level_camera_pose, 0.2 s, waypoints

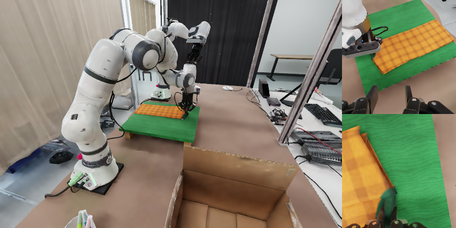R 115 528 948, -1 100 0, 90 0 -43, 12. L 159 229 1210, -35 82 -45, -78 0 62, 42. Camera 649, 0 49 87, 100 0 0
R529632487499600500590500457012 L540557553465582455422500562042

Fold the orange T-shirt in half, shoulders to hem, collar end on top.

R530629487503600500590498457000 L540557552464582455422500562041
